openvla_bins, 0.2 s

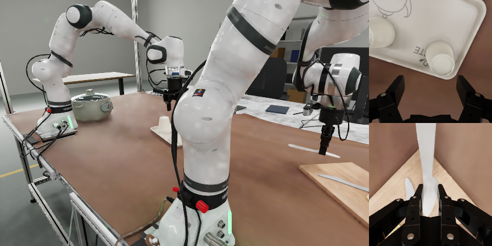R 534 105 846, -1 95 33, 59 -26 77, 26. L -48 -59 1115, 0 95 32, 78 20 -59, 76. Camera 469, 0 -95 -33

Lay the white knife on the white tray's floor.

128 128 128 128 128 128 0 128 128 128 128 128 128 221
